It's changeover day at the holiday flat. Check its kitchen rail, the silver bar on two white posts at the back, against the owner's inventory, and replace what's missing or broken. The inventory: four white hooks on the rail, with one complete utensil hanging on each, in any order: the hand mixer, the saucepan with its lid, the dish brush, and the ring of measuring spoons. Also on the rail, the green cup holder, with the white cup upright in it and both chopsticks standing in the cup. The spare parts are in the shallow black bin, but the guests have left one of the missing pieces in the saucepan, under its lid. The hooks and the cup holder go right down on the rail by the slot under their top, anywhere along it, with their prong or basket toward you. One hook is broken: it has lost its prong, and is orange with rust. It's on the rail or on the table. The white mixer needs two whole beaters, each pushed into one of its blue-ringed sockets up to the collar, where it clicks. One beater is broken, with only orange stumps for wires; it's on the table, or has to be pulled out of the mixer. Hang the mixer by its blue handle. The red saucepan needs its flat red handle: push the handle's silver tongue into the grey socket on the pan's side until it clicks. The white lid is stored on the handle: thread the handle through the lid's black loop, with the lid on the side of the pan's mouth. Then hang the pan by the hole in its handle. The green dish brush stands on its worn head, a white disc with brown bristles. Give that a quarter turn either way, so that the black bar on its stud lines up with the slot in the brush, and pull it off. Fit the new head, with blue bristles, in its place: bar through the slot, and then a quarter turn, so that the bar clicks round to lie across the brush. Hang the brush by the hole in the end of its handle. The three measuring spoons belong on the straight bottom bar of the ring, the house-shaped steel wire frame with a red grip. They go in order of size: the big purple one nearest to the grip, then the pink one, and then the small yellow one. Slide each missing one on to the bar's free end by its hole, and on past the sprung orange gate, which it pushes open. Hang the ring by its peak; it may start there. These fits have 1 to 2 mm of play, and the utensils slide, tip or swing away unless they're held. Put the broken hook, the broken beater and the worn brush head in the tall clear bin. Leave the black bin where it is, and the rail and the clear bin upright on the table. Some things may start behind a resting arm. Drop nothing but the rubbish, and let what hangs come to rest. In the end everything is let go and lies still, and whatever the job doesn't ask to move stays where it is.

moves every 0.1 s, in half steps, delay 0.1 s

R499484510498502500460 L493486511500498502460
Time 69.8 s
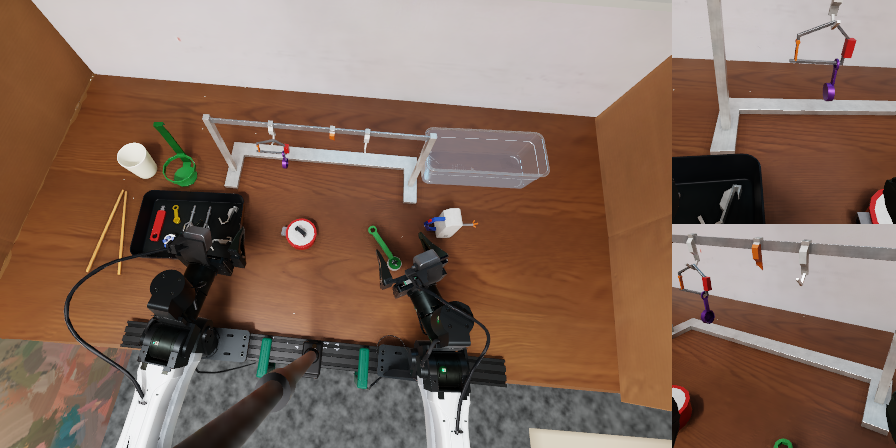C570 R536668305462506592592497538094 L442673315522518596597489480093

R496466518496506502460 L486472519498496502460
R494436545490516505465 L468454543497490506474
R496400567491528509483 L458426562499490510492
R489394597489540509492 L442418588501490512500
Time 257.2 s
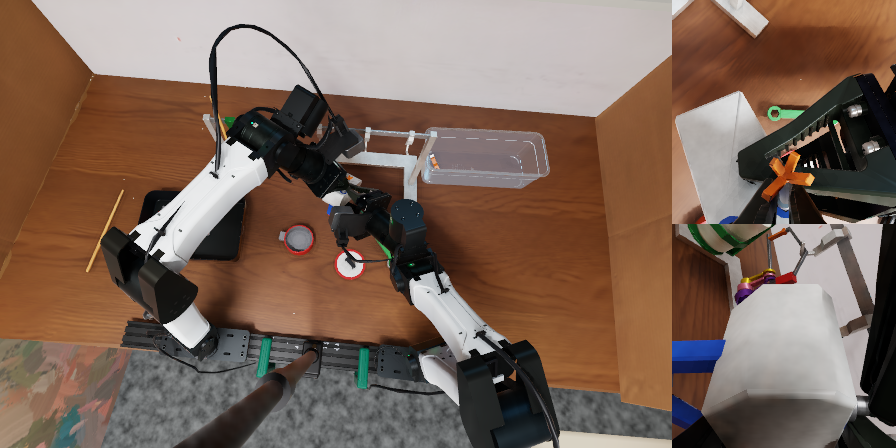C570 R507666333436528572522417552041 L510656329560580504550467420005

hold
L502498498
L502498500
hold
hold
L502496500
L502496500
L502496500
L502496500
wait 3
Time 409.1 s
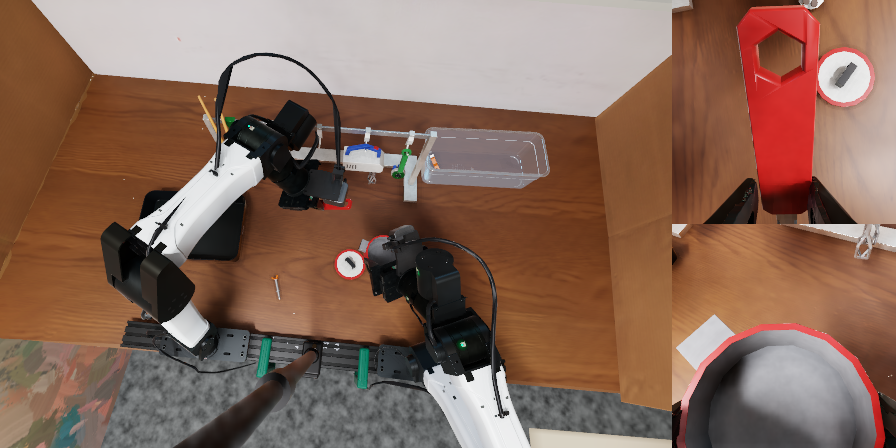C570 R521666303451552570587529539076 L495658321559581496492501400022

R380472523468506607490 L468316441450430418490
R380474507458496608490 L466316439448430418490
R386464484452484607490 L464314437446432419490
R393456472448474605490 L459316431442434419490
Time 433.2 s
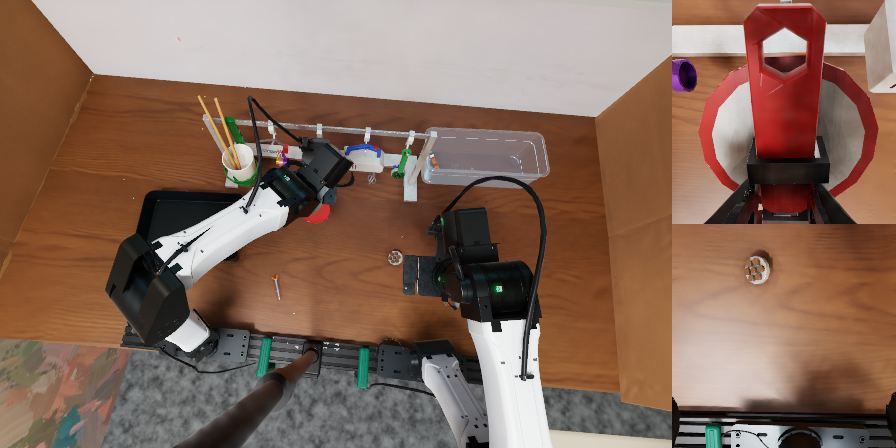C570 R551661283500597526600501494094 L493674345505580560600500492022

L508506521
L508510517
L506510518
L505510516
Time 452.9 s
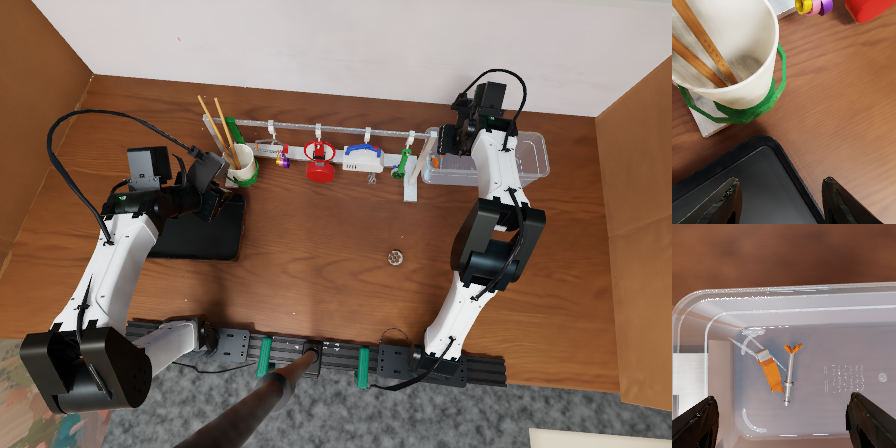C570 R579689372501588547600502495058 L441675336537577552583498444036

R510426367487476495500
R506420353487468491500
R496430346485462489500
R465466343477452488500
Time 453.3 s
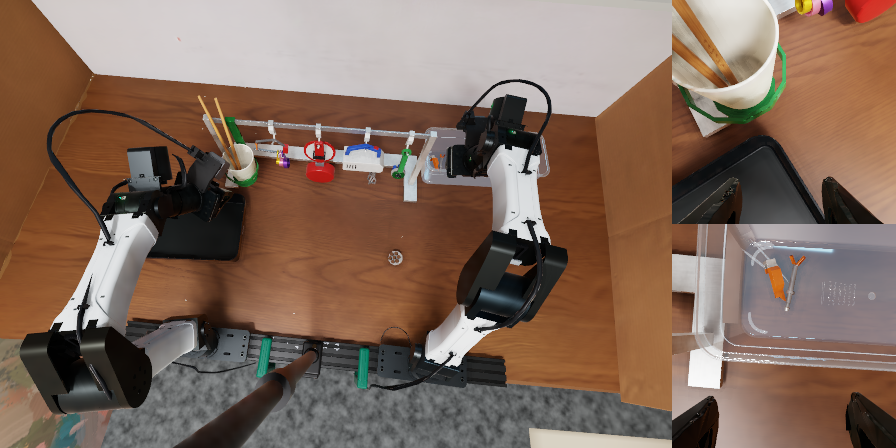C570 R578677348497593537600500508058 L441675336537577552583498444036

R445494344473446486500
R423530363469442487500
R411554380468440485500
R402576399468442485500
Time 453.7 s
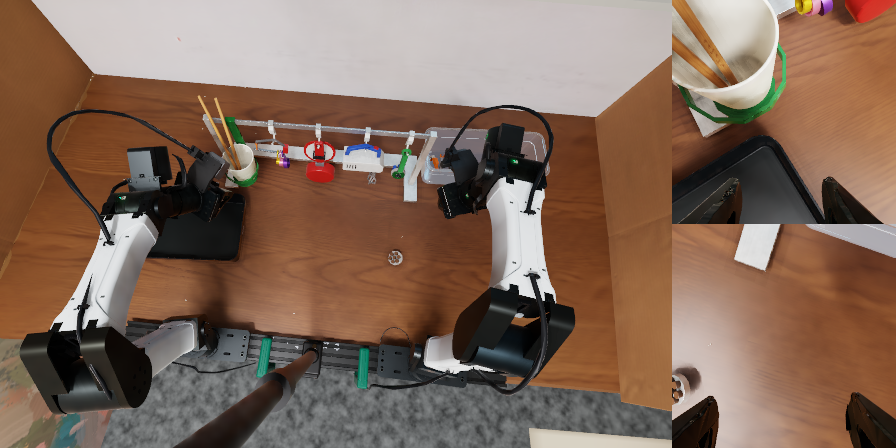C570 R565679324492597522593500536058 L441675336537577552583498444036

R403586405466446483500
R412586420470454483500
R423584433476460482500
R460574458485476485500
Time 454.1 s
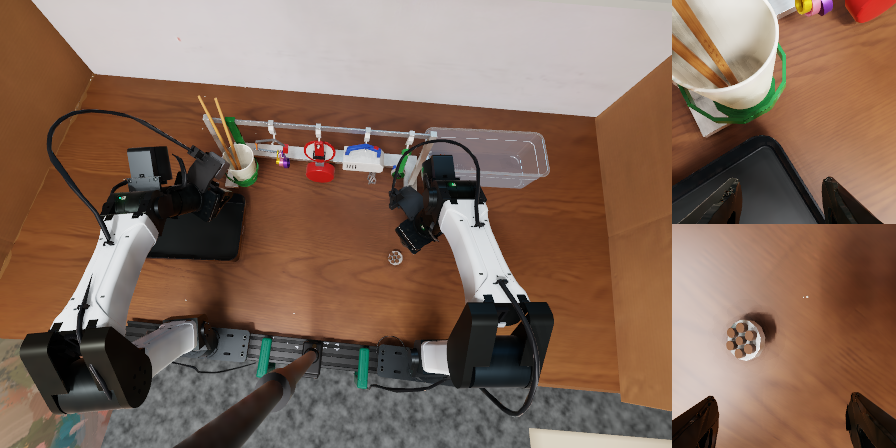C570 R546693310493600503578504562058 L441675336537577552583498444036

R488568475491490489500
R507546489493500491500
R513530489491502493500
R511516493493504493500
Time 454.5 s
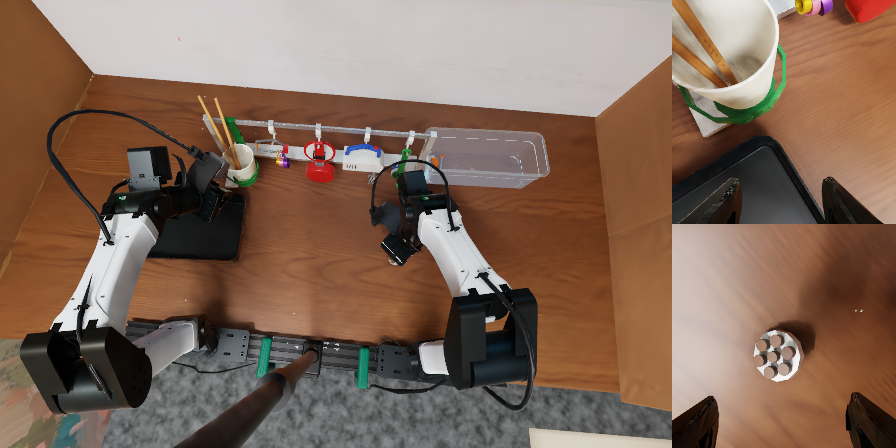C570 R544700308495600501575503567058 L441675336537577552583498444036

R511514493493504495500
R511514493493502493500
R511514493493502495500
R509510493495502494500
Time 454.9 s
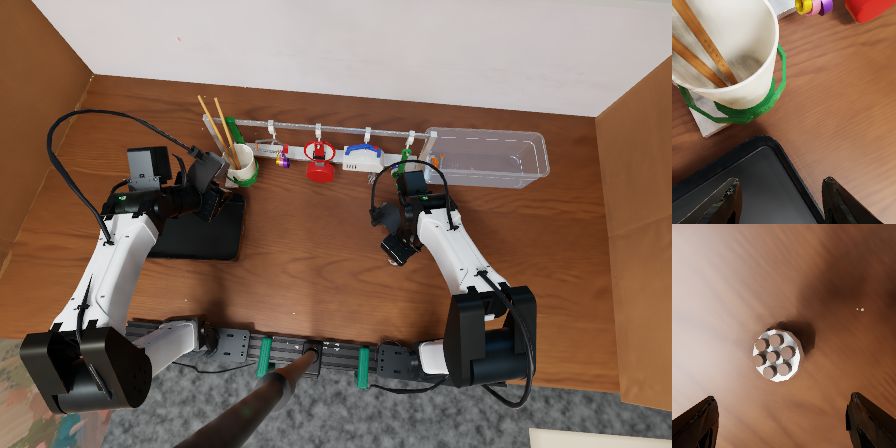C570 R544701308496600499575503566058 L441675336537577552583498444036

R506506495
R504502498
hold
hold
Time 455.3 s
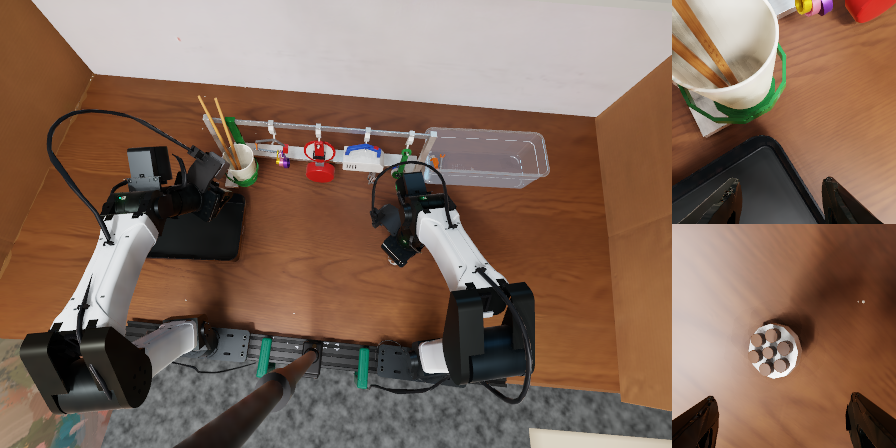C570 R545701307498600499575502566058 L441675336537577552583498444036

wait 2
R495520494500512498500
R493540491502524498500
R493556491502526496500
R495560492502524498500
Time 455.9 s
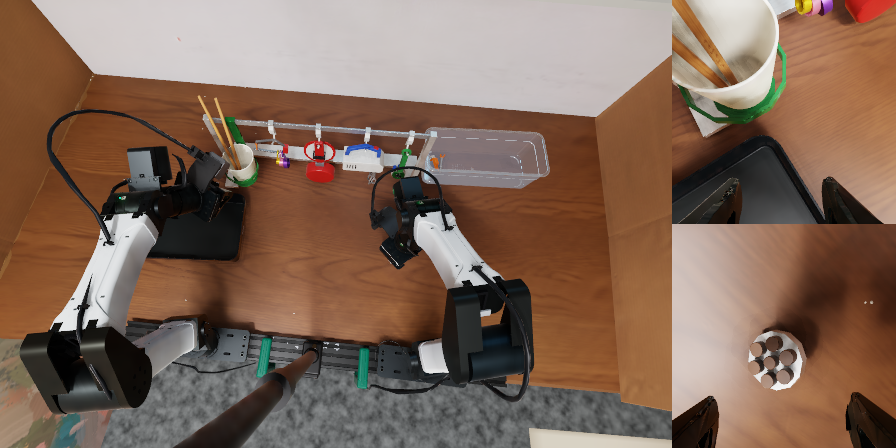C570 R544708306499600500581501559058 L441675336537577552583498444036

R498548496500516498500
R500536496500510498500
R498526502
R498522502
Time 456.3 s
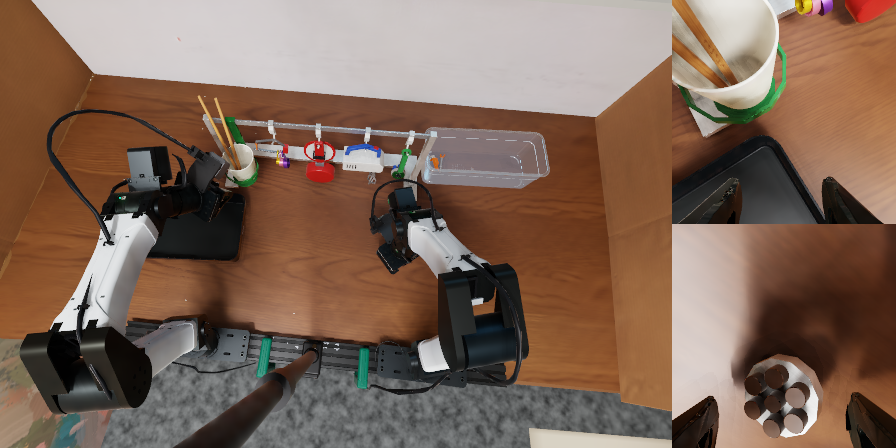C570 R544715305500600500584500554058 L441675336537577552583498444036

R498514502
R498506502
R498500504
R498500504
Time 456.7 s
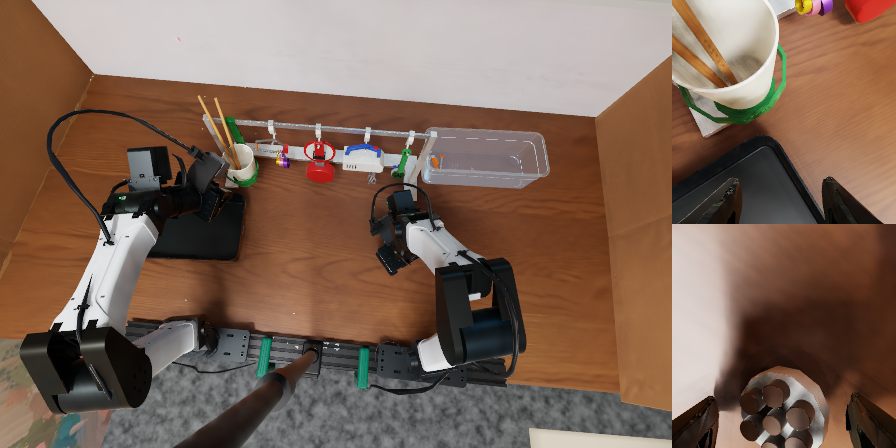C570 R544716305500600499584500554058 L441675336537577552583498444036

R498500504
hold
R498498502500498500460
R498498502500500500460
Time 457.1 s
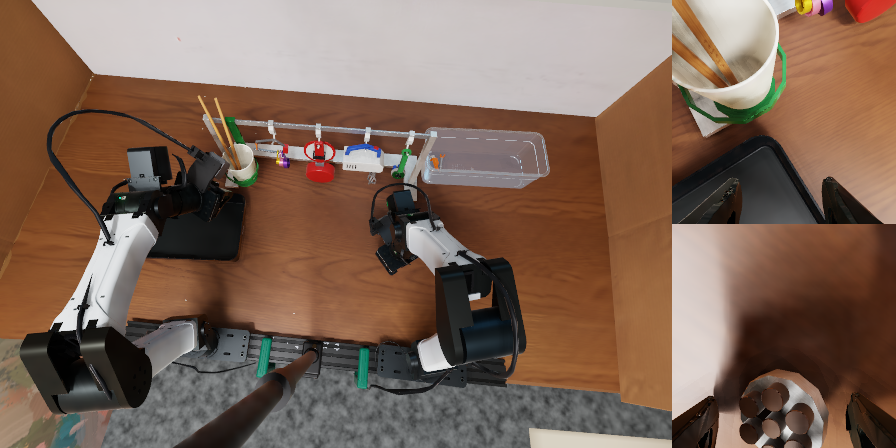C570 R544716305500600500584500554037 L441675336537577552583498444036

R498500502500500500464
R500500502500500500466
R500498502500500500466
R500498502500500500466
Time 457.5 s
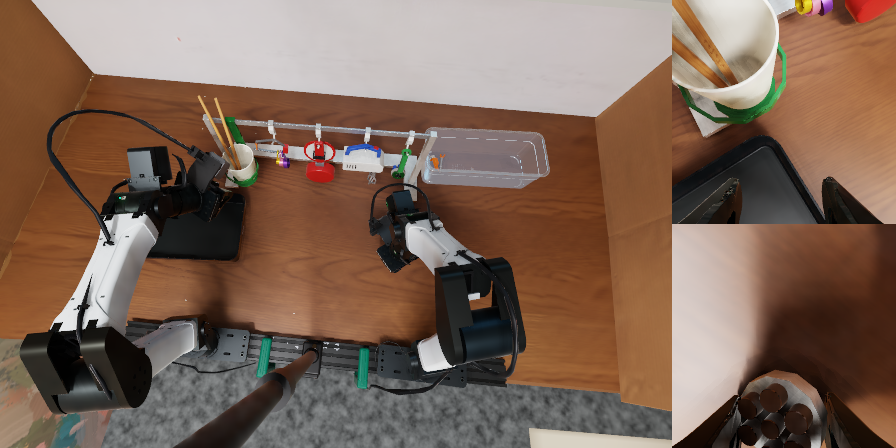C570 R544717305500600500584500554035 L441675336537577552583498444036

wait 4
R497458514506500501490
R494418527514500503490
R490380519521500506490
R488358505527502510490
R534382541527504514490
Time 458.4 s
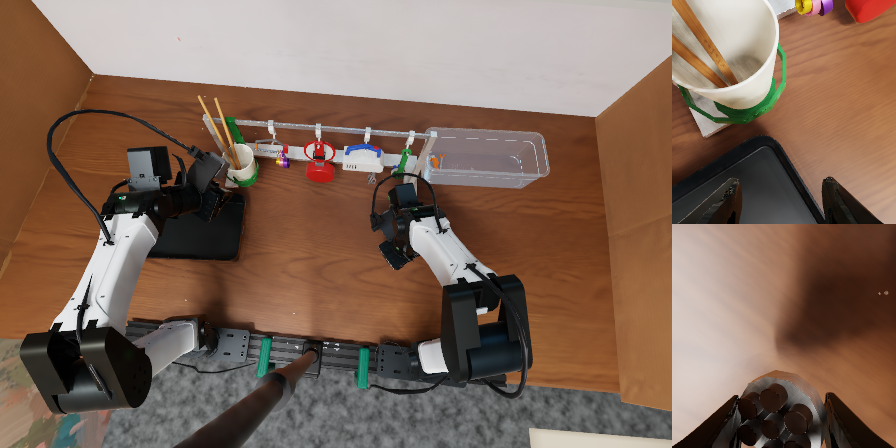C570 R544703304500600502584499554035 L441675336537577552583498444036

R581414591530508517490
R612438622528506518490
R612450622526496518490
R600454623526490520490
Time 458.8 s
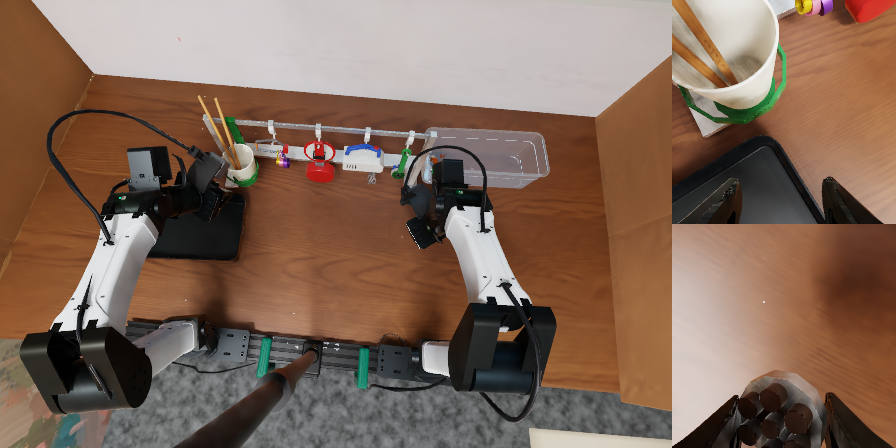C570 R564691323494598517590497544035 L441675336537577552583498444036

R596454624528488520490
R590456626530488519490
R586460627530490521490
R571468636528492523490
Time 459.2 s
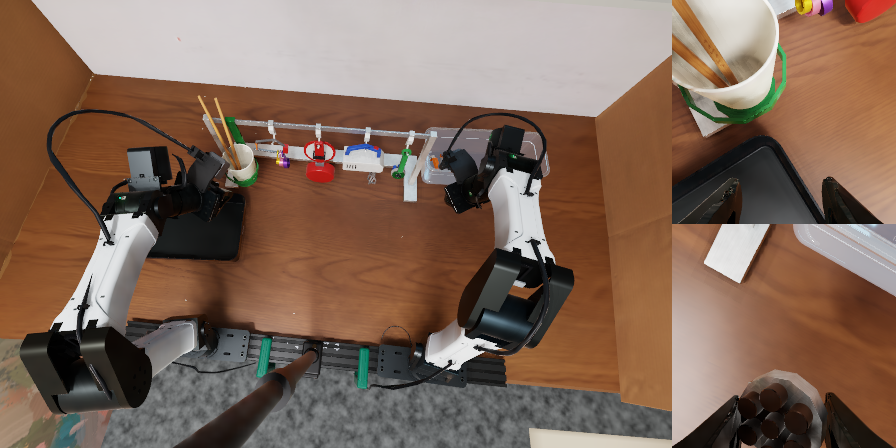C570 R580686342489595529590498543035 L441675336537577552583498444036

R558474645528492523490
R506494646528492520490
R463510640526494518490
R446512605519496514490
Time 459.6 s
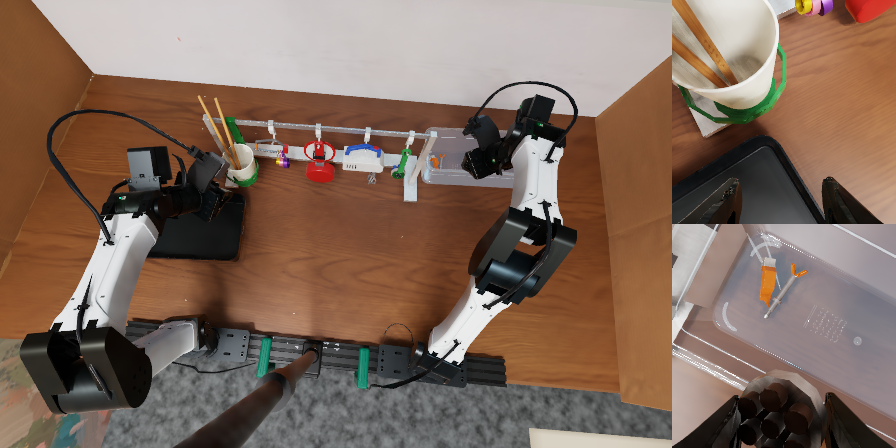C570 R588688365483590540590498544035 L441675336537577552583498444036

R435508580513498515490
R458496544509500511490
R482486526509502509490
R494482517507502507490
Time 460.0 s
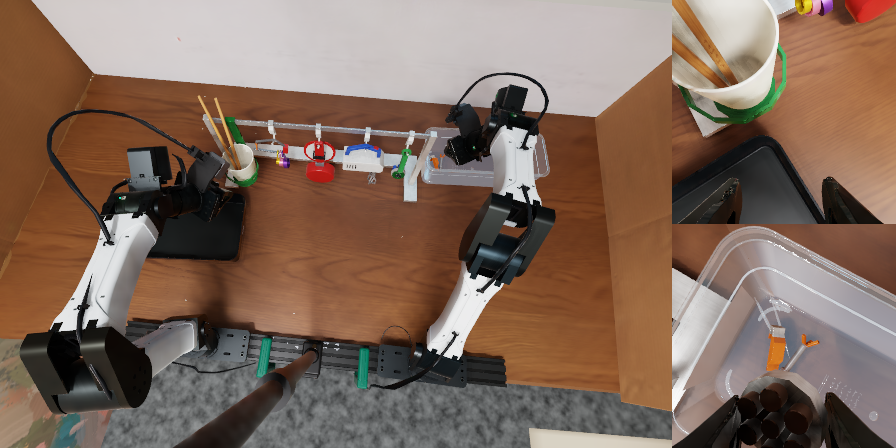C570 R580691373479588542590500545035 L441675336537577552583498444036

R495482514507500507490
R495484514507500505490
R495488511507498505490
R497492506505498506490
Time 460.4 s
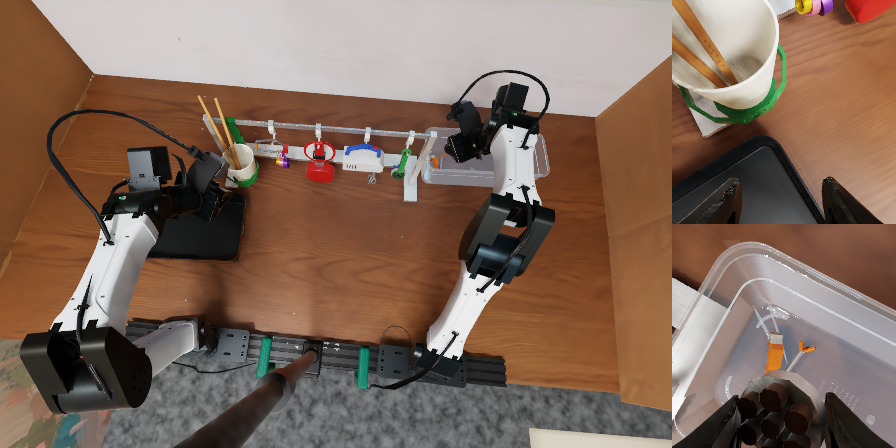C570 R580690375479587543590500544035 L441675336537577552583498444036

R497494506
R499494506
hold
hold
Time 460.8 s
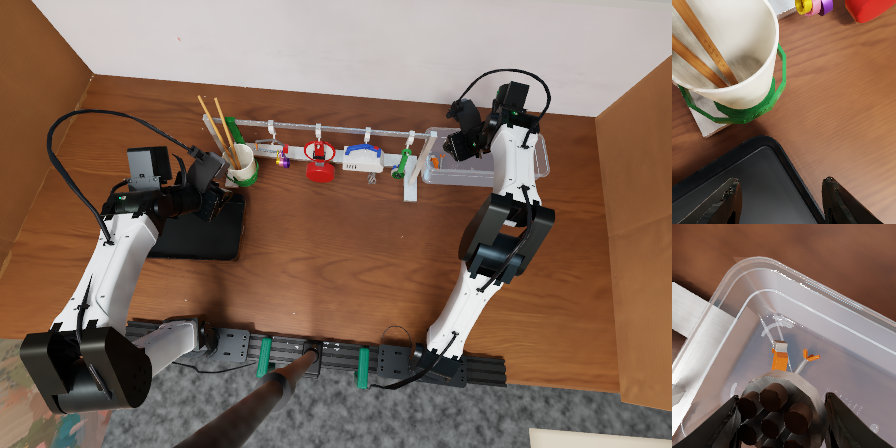C570 R579689376476586545589501545035 L441675336537577552583498444036

hold
R502502500500500498530
R502500500500500500530
R502500500500500500524
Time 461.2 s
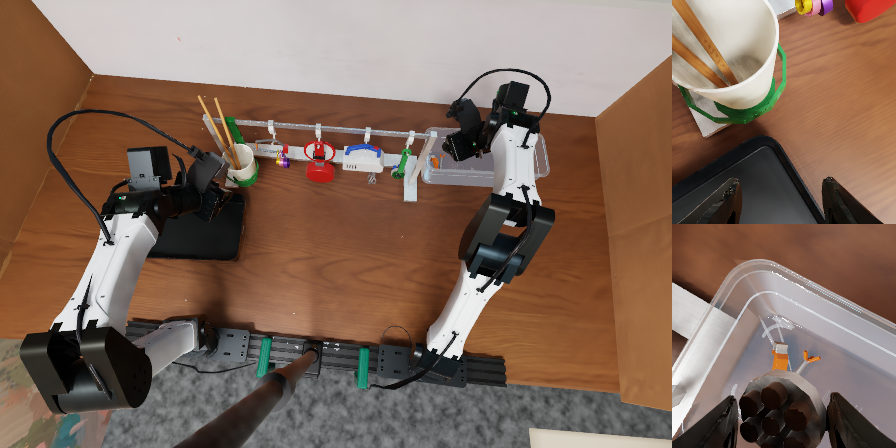C570 R579689376476586545589501545064 L441675336537577552583498444036

hold
hold
hold
hold
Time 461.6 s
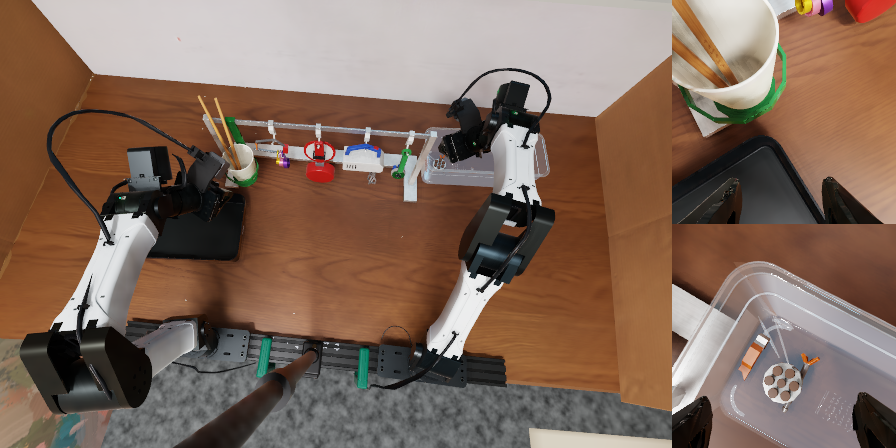C570 R579689376476586545589501545064 L441675336537577552583498444036

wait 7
R503472486502502500500
R508444473
R506414459504502500500
R508380455510502497500
R501384468514500495500
R494412480512498495500
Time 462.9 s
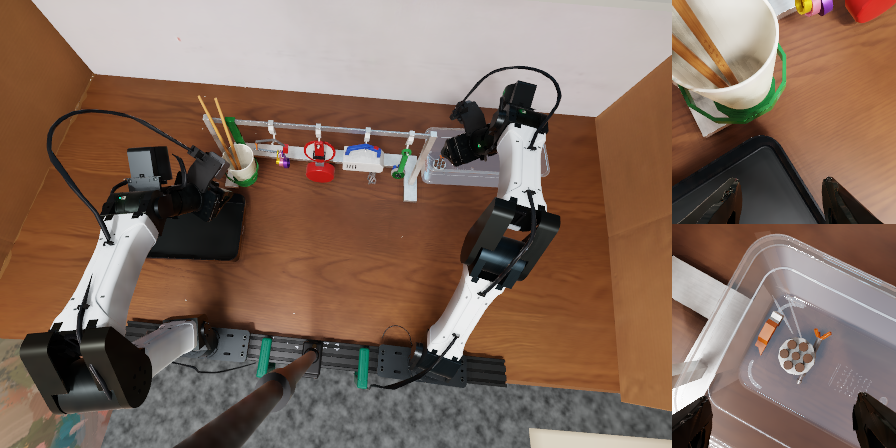C570 R579681369476587542590504544064 L441675336537577552583498444036

R493448489506498495500
R495470490
R497470494506498495500
R499472494506498495500
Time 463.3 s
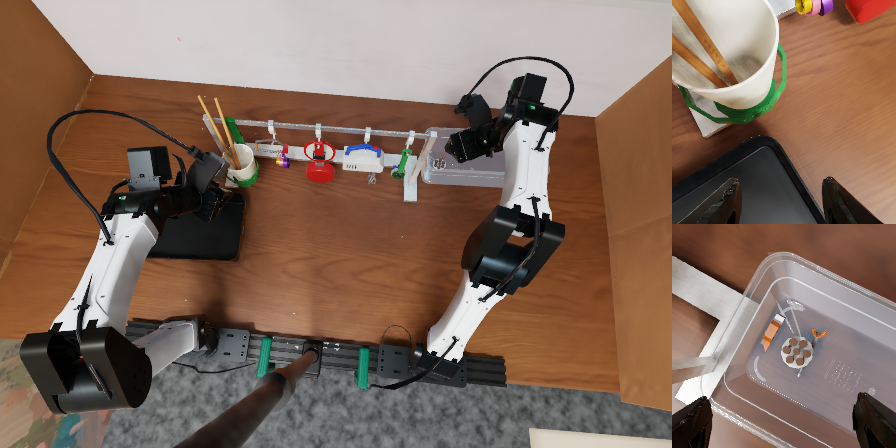C570 R579677369476587543590503544064 L441675336537577552583498444036

R499474494
R501474494
R499474494
R499476494
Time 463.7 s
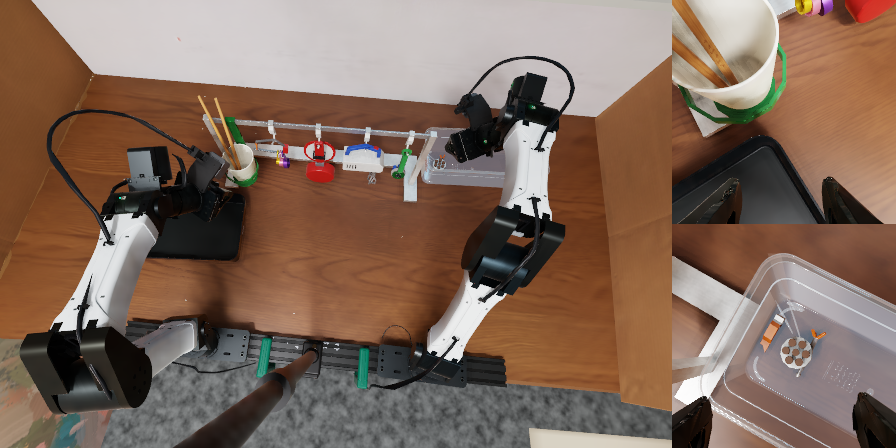C570 R579676369476586544589502545064 L441675336537577552583498444036

R501484494
R502496496
R502508496
R502510498
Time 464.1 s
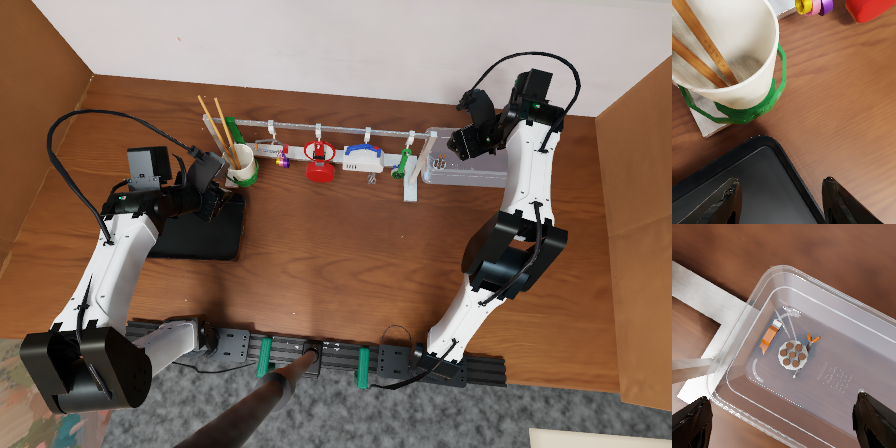C570 R579673368477586546589500545064 L441675336537577552583498444036

R502510498
R500510498
R502510498
R502510498
R500508498
R500508498
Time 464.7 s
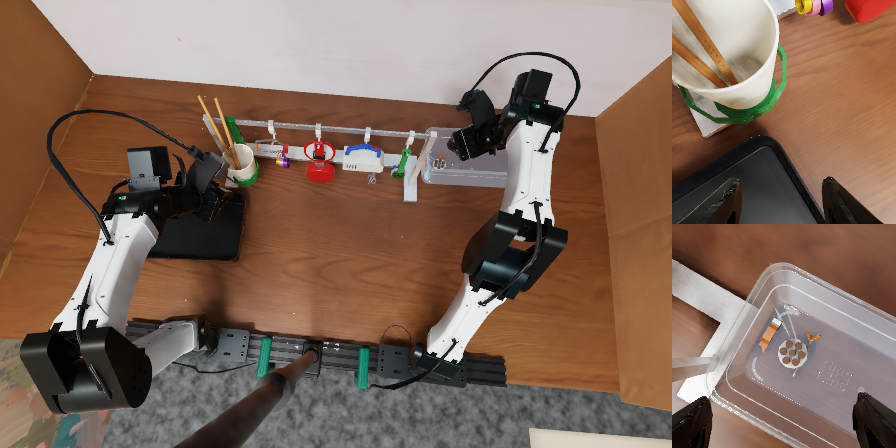C570 R579673368477586545589500545064 L441675336537577552583498444036

R500506500
R500506500
R500504500
R500504500
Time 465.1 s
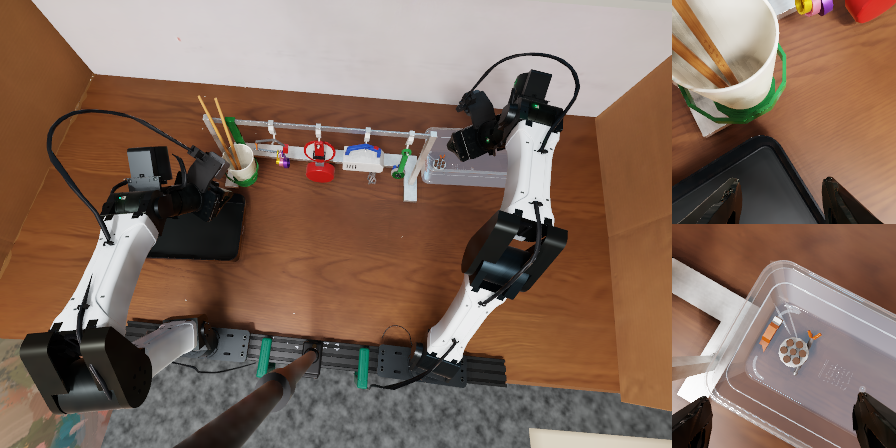C570 R579674368477586545589500545064 L441675336537577552583498444036

hold
hold
hold
hold
